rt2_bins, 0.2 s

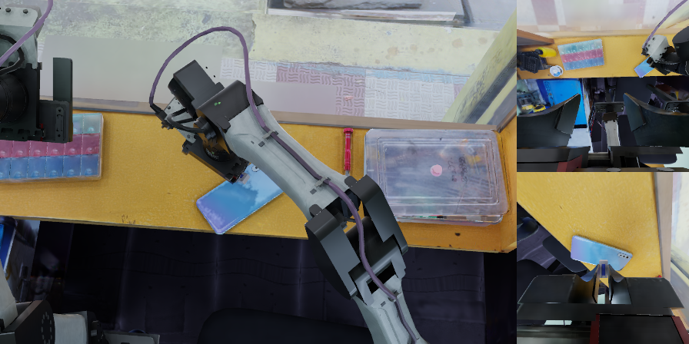R 310 44 70, 8 14 -99, 87 -50 0, 16. L 273 295 315, 47 0 -88, -1 -100 0, 87. Camera -42 -23 1086, 33 3 -94, 8 -100 0

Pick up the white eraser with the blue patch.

0 136 138 125 148 116 128 255 128 128 128 128 128 128 0
